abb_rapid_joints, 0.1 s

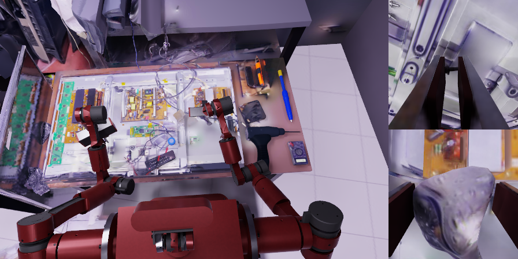R joints 141 -105 -99 -69 -9 97 14, 596 -122 89, 44 1 -90, 0 -100 -1, 61. L joints -118 -108 95 -106 19 133 -25, 471 372 96, 2 1 -100, 44 -90 0, 9. Camera -4 -47 1244, 40 -1 -92, -7 -100 -1
T_ROB_R: MoveAbsJ [141.0,-105.1,-99.4,-69.5,-9.1,97.2,13.8], vmax, fine, tool0;
T_ROB_R: g_MoveTo 60.8;
T_ROB_L: MoveAbsJ [-117.6,-108.0,94.9,-105.6,19.1,133.2,-25.4], vmax, fine, tool0;
T_ROB_L: g_MoveTo 9.5;

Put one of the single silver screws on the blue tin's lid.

T_ROB_R: MoveAbsJ [139.8,-99.0,-95.9,-73.0,-5.5,98.2,8.8], vmax, fine, tool0;
T_ROB_R: g_MoveTo 39.7;
T_ROB_L: MoveAbsJ [-116.1,-109.5,102.1,-105.2,16.4,133.4,-18.5], vmax, fine, tool0;
T_ROB_L: g_MoveTo 0.0;
